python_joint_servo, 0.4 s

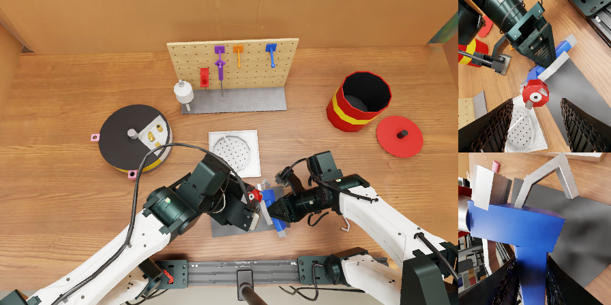R joints 13 78 30 -38 -46 -11, 155 -89 63, -12 72 -69, 38 -61 -70, 28. L joints -43 69 43 -28 23 72, 178 -10 148, 12 -66 -74, -81 36 -46, 59. Camera 68 26 801, 34 0 -94, -3 -100 -1
right.servo_j([0.231, 1.367, 0.519, -0.660, -0.808, -0.194])
right.gripper.move(0.028)
left.servo_j([-0.752, 1.206, 0.752, -0.488, 0.409, 1.250])
left.gripper.move(0.059)

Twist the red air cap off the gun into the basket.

right.gripper.move(0.000)
left.servo_j([-0.785, 1.255, 0.711, -0.419, 0.363, 1.168])
left.gripper.move(0.056)
